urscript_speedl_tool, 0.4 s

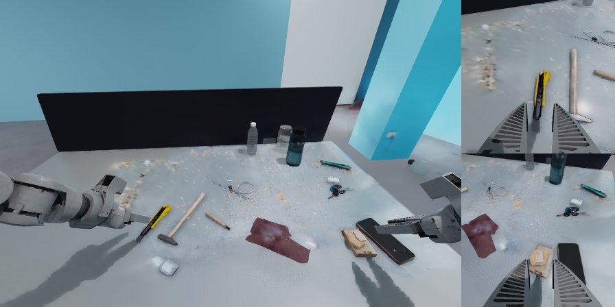R 447 457 353, -20 82 54, 94 0 35, 45. L -318 515 437, 13 82 56, 97 1 -24, 50. Base. Camera 607, 0 51 86, 100 1 0

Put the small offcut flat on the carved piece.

speedl(in_tool([-0.008, -0.002, 0.001, 0.01, -0.02, 0.00]), a=5) # right
rq_move(157) # right
speedl(in_tool([0.000, 0.000, 0.000, 0.00, 0.00, 0.00]), a=5) # left
rq_move(149) # left
set_base([0.000, 0.000, 0.000])
